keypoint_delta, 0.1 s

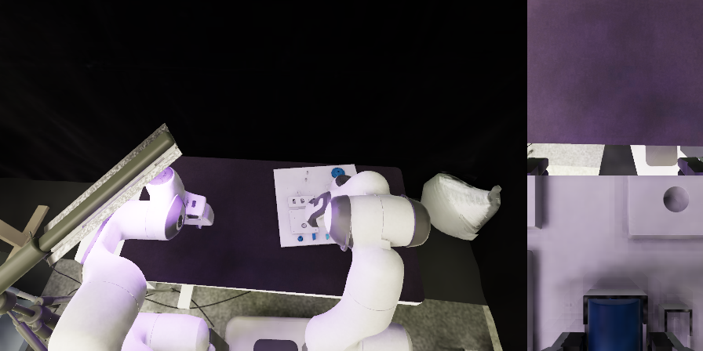R 257 1182 583, 0 100 0, 100 0 6, 39. L -277 911 435, -1 100 0, 100 1 -7, 78. Camera 1215, -2 83 56, 100 3 0

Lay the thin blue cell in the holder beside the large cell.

R506473498499500500499500500
